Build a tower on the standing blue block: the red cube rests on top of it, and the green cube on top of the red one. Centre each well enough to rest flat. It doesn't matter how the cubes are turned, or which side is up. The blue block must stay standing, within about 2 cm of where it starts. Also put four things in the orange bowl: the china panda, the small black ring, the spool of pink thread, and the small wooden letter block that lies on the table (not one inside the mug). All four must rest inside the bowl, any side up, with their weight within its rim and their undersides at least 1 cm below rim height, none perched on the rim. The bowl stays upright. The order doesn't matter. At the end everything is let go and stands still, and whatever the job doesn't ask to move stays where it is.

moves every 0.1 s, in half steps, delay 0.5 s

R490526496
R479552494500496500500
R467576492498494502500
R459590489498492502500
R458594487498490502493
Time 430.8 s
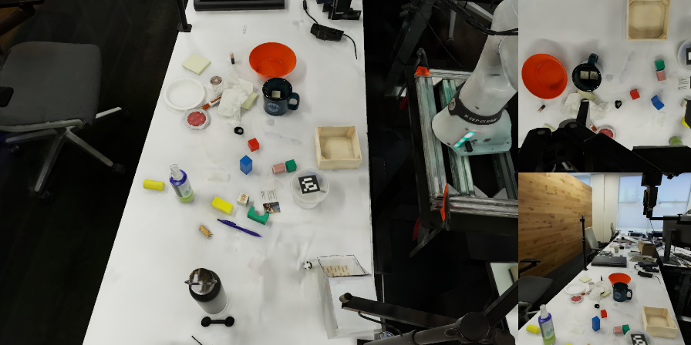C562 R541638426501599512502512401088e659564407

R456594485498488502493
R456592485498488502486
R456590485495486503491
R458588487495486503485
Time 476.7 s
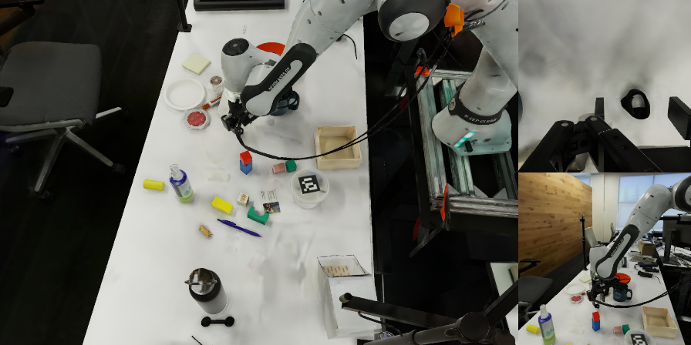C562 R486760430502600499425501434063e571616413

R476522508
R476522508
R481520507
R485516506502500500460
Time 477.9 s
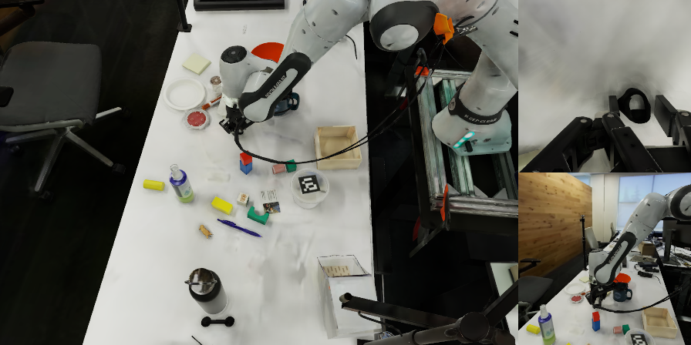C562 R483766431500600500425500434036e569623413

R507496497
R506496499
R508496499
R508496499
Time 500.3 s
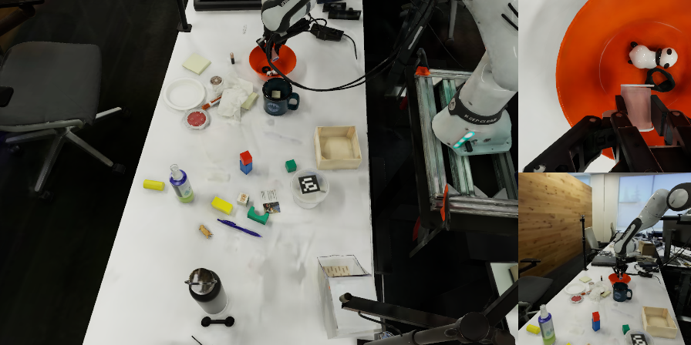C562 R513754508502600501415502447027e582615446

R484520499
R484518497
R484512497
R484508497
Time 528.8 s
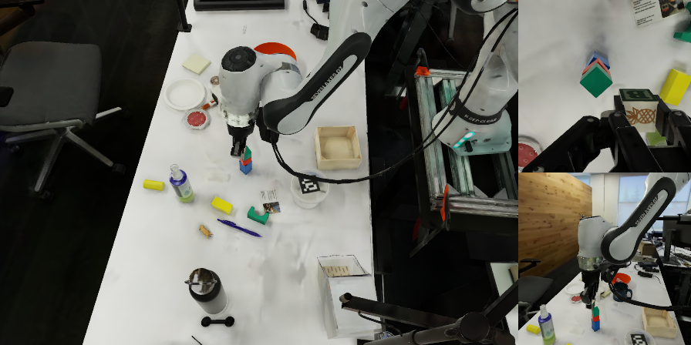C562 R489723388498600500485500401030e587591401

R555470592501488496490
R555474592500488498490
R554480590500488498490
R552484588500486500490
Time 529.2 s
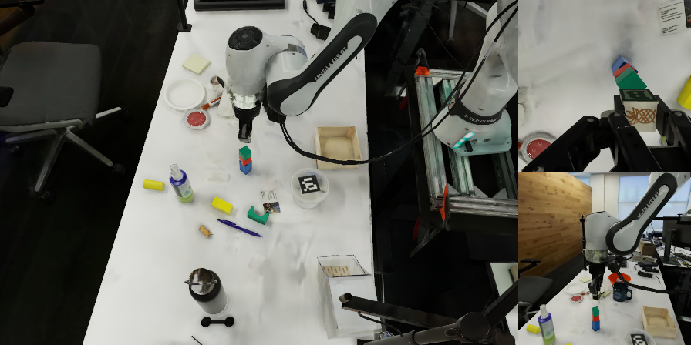C562 R493720398499600500491500400030e590587406

R549488585500486500490
R547490585500486500490
R545492585500488500490
R545494585500488502490
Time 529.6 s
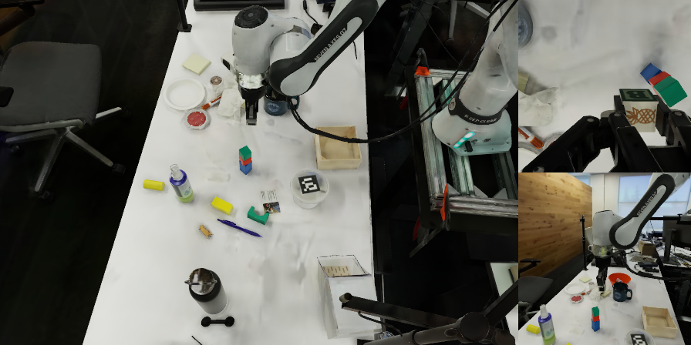C562 R497719413500600501497501400030e593584411

R543496584500488502490
R543500584498488502490
R541502584498488502490
R537506583498488502490
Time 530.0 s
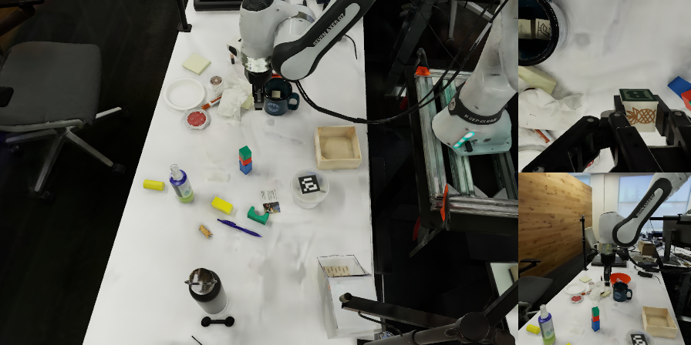C562 R501721427501600501505501400030e594584416

R535510581498488502490
R532514578498488502490
R530518578498490502490
R527518580498490502490
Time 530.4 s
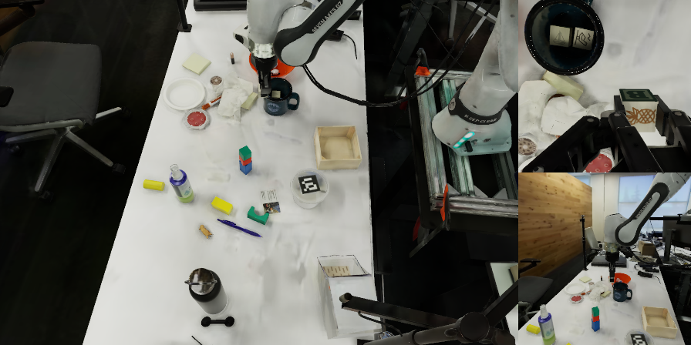C562 R505723442501600501512501401030e595584421

R525518581498490502490
R521518583498490502490
R517520582498490502490
R516522584497490504490
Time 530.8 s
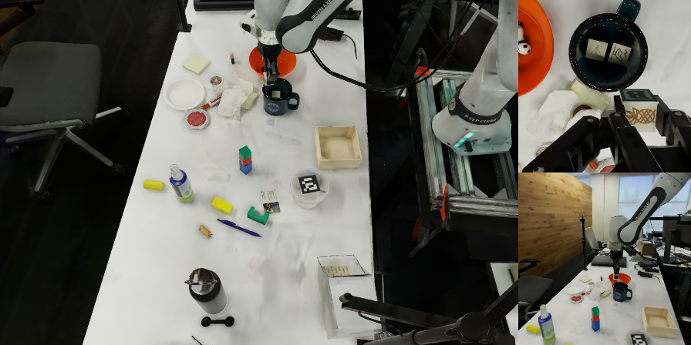C562 R510725456501600501519501402030e595585427

R514524584499490504490
R514526584499490504490
R513528581498492502490
R513528581498492502490
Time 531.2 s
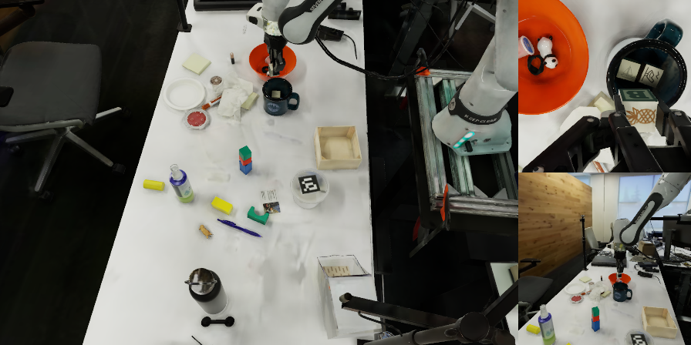C562 R514729469502600501525500403030e595587433

R511532581498492502490
R511534581498492502490
R509540577500492502490
R508546574500492502490
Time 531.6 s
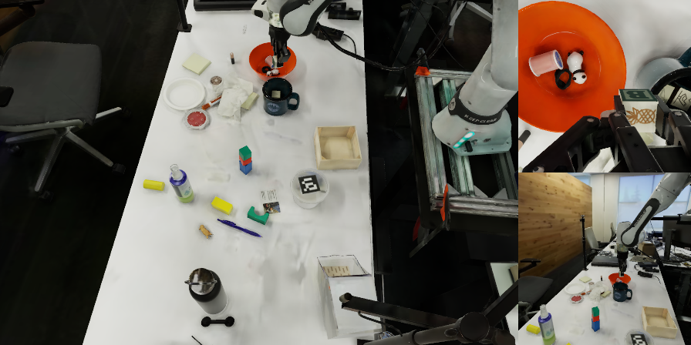C562 R518734482501600501531501405030e594591439

R502532549
R499536540
R496534534500496502490
R495534532
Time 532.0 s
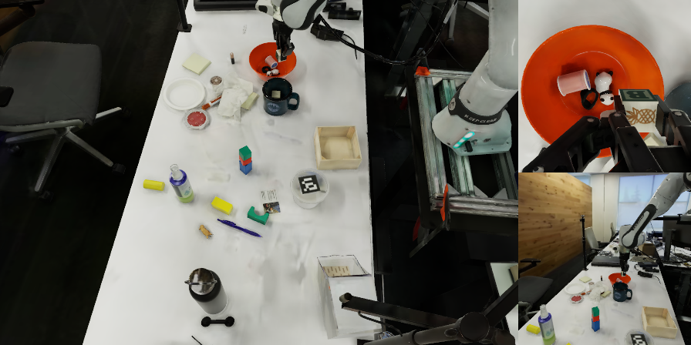C562 R521740495501600501536500407030e593597446

R494524523
R493522515
R492520509
R493518505
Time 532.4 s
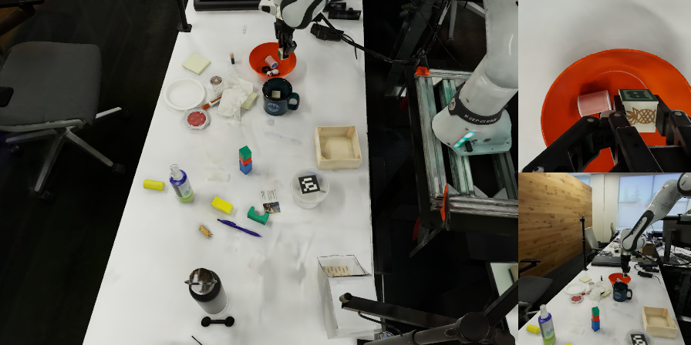C562 R523747503501600500538500408030e592603451

R493516503
R495512503500498502490
R495510503
R495510505
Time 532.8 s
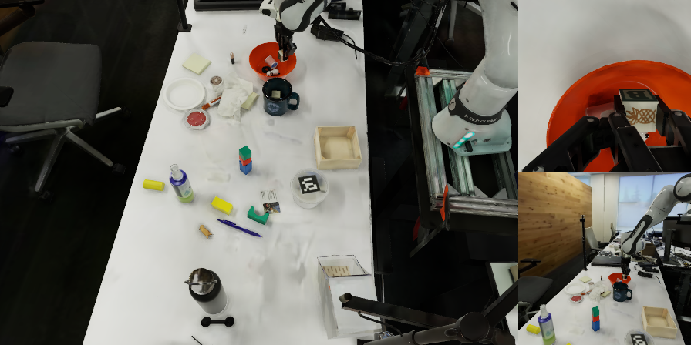C562 R523752506501600500539500408030e591607453

R493508505
R493504503
R493498503
R494494501502500502514
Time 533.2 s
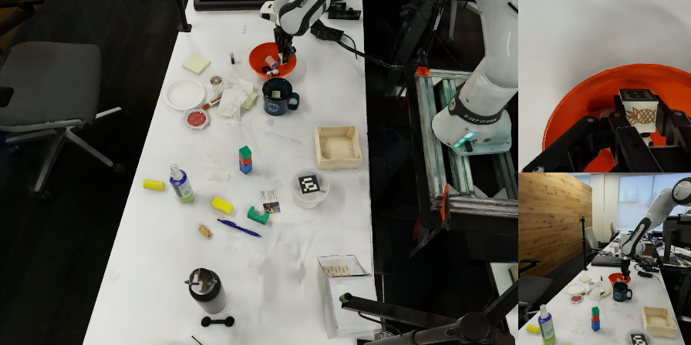C562 R523756506501600500540499408030e590610454

R496490501502500502512
R496490501500500502512
R496490499500500502505
R498490500
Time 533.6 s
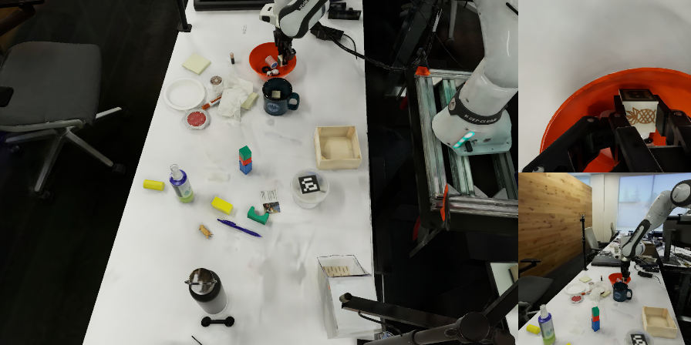C562 R523758506501600500540499409030e589612455

R500492500
R502492498
R502492498
R502492498
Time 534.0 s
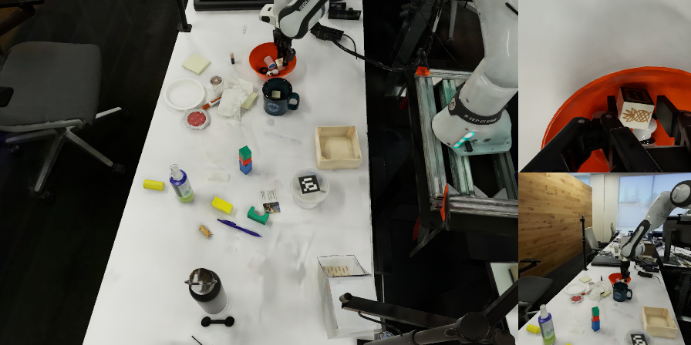C562 R522758506501600500541500409042e589612455

R503494496
R503494496
R505496497
R505498495
R507500495
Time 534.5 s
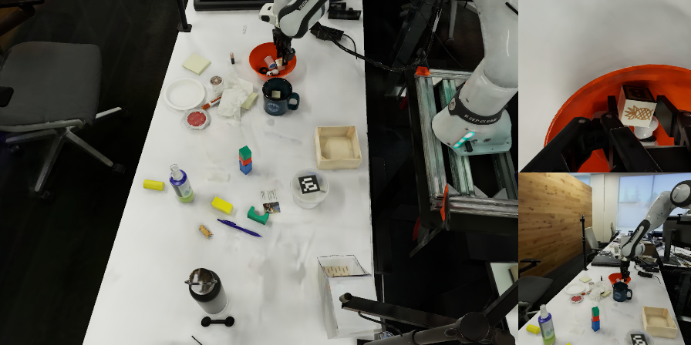C562 R522758507500600500541500409042e589612455

R505500495
R505500497
hold
hold
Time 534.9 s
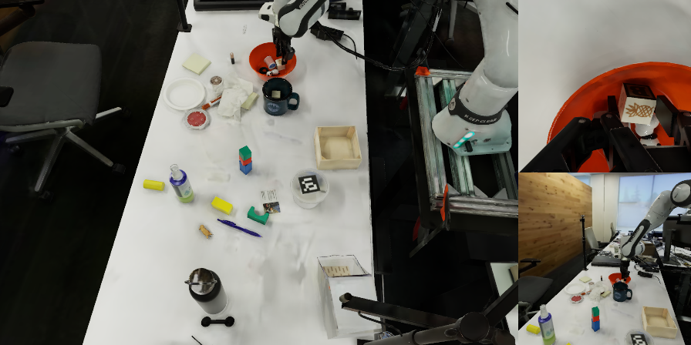C562 R522757507500600500541500409042e589612455

hold
hold
hold
R500476500
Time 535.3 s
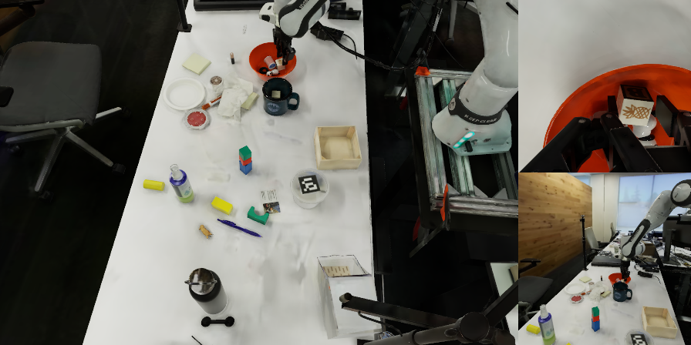C562 R522757506500600500541500409042e590611455

R500450500
R500408500500500500515
R503374496500500498515
R507356493498500498540
R510352489496500497534
R512396488496502497531
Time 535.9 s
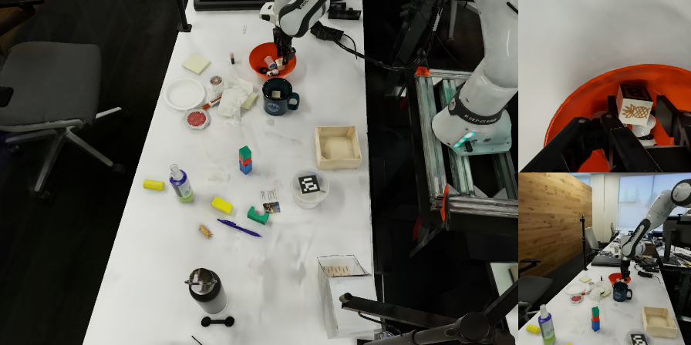C562 R522755507500600500541501409042e591609454

R514444486496502497524
R514484488496500497515
R510506489496500497506
R505510493
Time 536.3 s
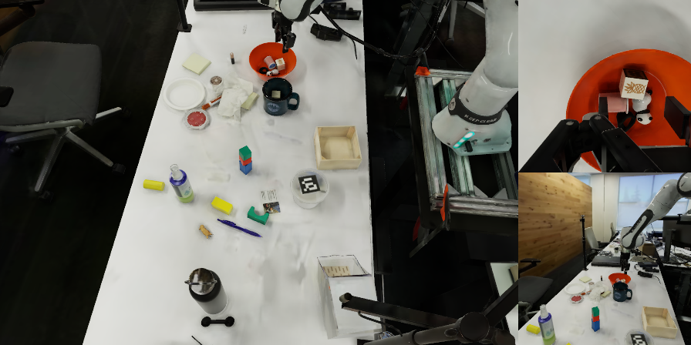C562 R521737508499600502541502409064e595600451

R500508498
R498504500
R496504501
R496502501
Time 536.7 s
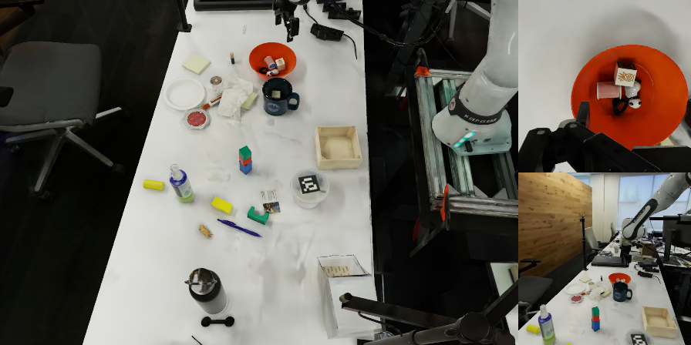C562 R522729507499600501541501409088e598593448

R495502503
R495502503
R495502505
R495502505
R495502503
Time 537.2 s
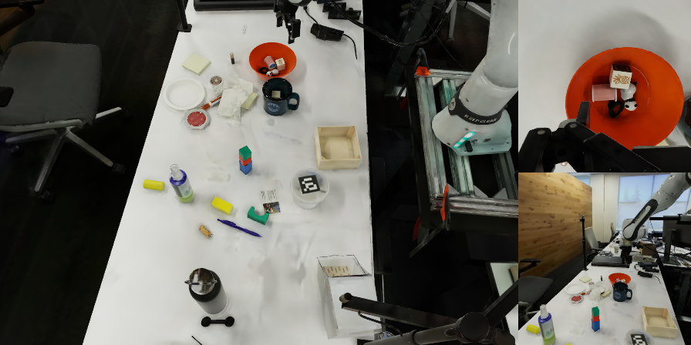C562 R523729506500600500540500409088e598593448

R495502503
R498502502
hold
hold
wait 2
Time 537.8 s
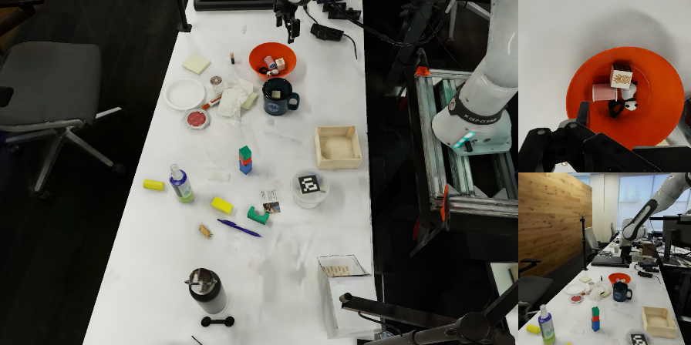C562 R523729506500600500540500409088e598594449

hold
hold
hold
hold
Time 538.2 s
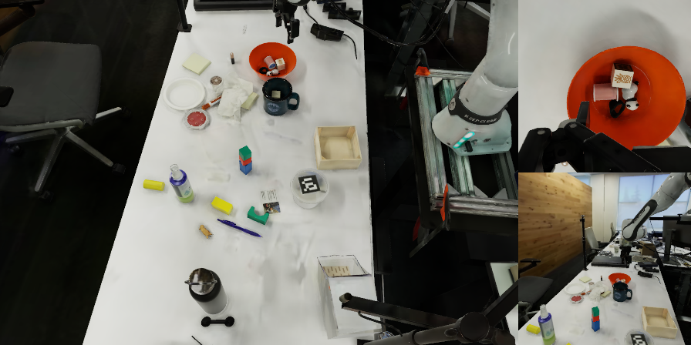C562 R522730506500600500540500409088e598594449

hold
hold
hold
hold
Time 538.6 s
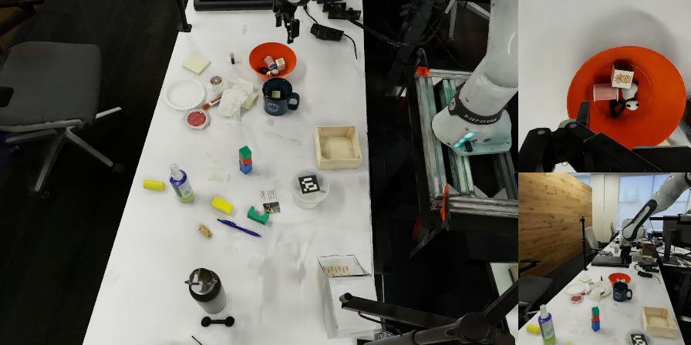C562 R522730506500600500540500409088e598594449

hold
hold
hold
hold
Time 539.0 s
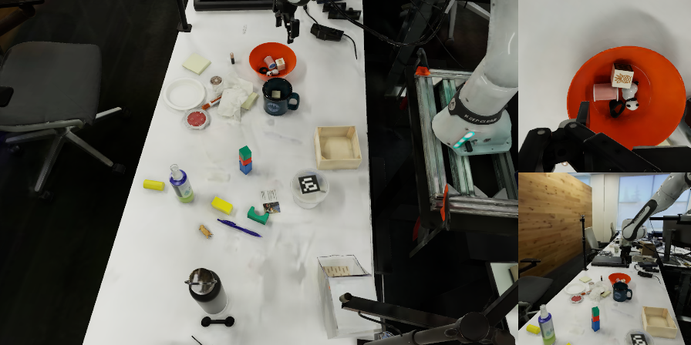C562 R522730506500600500540500409088e598594449

done
